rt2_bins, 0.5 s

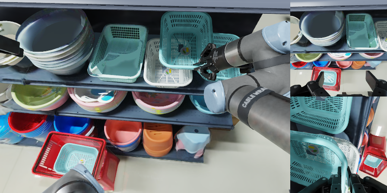R 557 -162 192, 39 45 -81, -90 -1 -44, 14. L 378 363 427, 50 1 -86, -1 -100 -2, 87. Camera 74 -18 744, 52 7 -85, 8 -100 -4

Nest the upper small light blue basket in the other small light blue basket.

0 145 40 118 129 131 120 255 128 128 128 128 128 128 1
